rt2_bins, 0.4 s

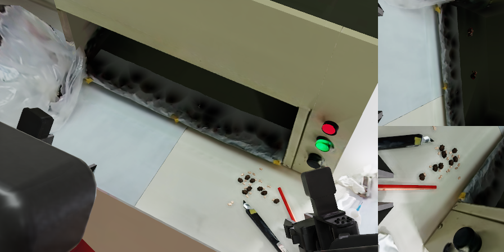R 457 -216 18, 42 40 -82, 70 -71 1, 33. L 352 229 91, 79 -11 -60, -14 -99 0, 107. Camera 6 -209 956, 49 26 -83, 47 -88 0

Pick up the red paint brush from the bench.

0 128 128 128 128 127 128 255 128 128 128 128 128 128 0
